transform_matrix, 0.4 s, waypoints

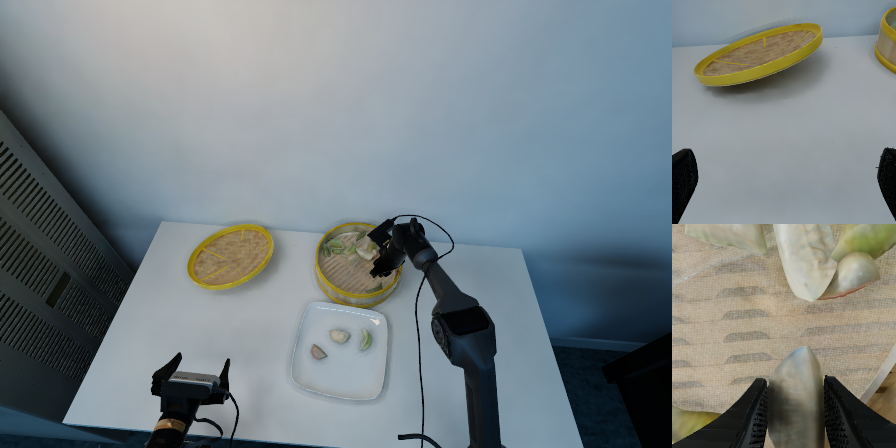R 492 -130 56, 15 12 -98, 69 -72 2, 31. L 174 287 146, 94 -3 -34, -5 -100 -6, 99. Camera -56 12 934, 63 0 -78, 5 -100 3
right matrix: 0.708 0.689 0.152 0.492 0.680 -0.724 0.116 -0.130 0.190 0.021 -0.982 0.056; gripper: 0.031
left matrix: 0.336 -0.051 0.940 0.174 -0.073 -0.997 -0.028 0.287 0.939 -0.059 -0.339 0.146; gripper: 0.099

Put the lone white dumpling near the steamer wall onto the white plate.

right matrix: 0.688 0.692 0.217 0.485 0.680 -0.720 0.140 -0.122 0.253 0.051 -0.966 0.107; gripper: 0.029
left matrix: 0.336 -0.051 0.941 0.174 -0.072 -0.997 -0.028 0.287 0.939 -0.058 -0.339 0.146
